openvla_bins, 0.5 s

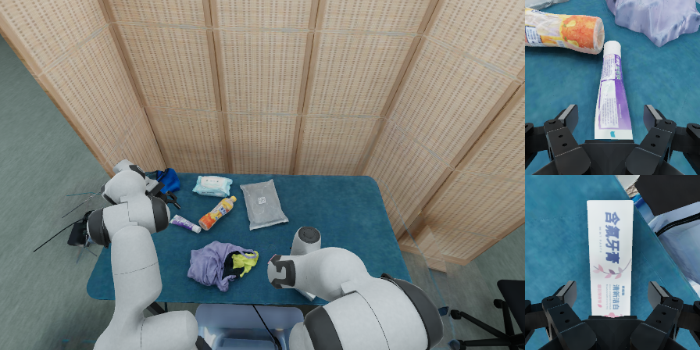R 141 403 1065, -1 66 75, -63 58 -52, 79. L -435 188 1274, 62 72 32, -46 66 -60, 72. Camera 1146, 1 -66 -75

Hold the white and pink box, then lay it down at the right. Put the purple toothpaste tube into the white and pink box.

129 143 145 128 128 128 237 142 144 135 129 127 128 218
